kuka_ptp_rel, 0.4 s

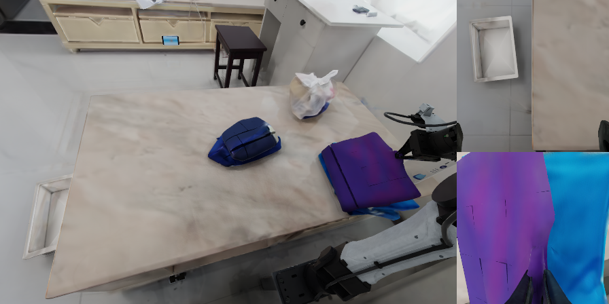R joints -61 104 100 -73 -13 -41, 216 -608 632, 29 -8 -95, -33 -95 -2, 9. L joints 14 77 98 -84 7 11, 275 336 756, 47 0 -88, 2 -100 1, 98. Camera 55 -1 1011, 54 -24 -80, -25 -96 12

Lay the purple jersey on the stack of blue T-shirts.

R: PTP_REL {A1 -4.41, A2 6.48, A3 6.17, A4 -0.18, A5 -1.04, A6 -4.12}
R: GRIP(0.0)
